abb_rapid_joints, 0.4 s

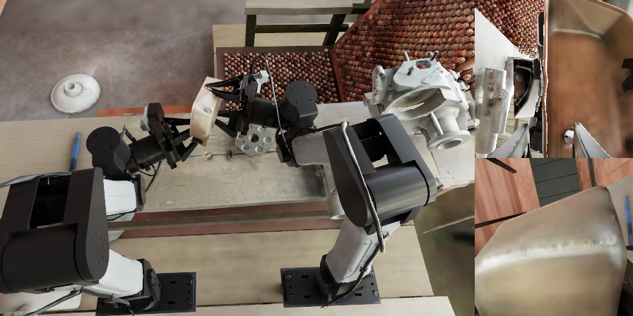R joints 15 108 44 72 -62 108, 363 49 187, 22 97 6, -19 10 -98, 76. L joints 7 94 21 74 71 -103, 312 76 163, 44 -90 1, 18 9 98, 31. Camera -6 17 715, 41 -3 -91, -4 -100 2
T_ROB_R: MoveAbsJ [14.9,108.3,43.7,71.6,-62.2,108.0], vmax, fine, tool0;
T_ROB_R: g_MoveTo 76.4;
T_ROB_L: MoveAbsJ [6.7,94.0,20.8,74.2,70.7,-102.7], vmax, fine, tool0;
T_ROB_L: g_MoveTo 30.6;

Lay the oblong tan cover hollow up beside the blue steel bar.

T_ROB_R: g_MoveTo 35.7;
T_ROB_L: MoveAbsJ [5.0,95.5,21.6,73.6,67.5,-102.0], vmax, fine, tool0;
T_ROB_L: g_MoveTo 31.2;
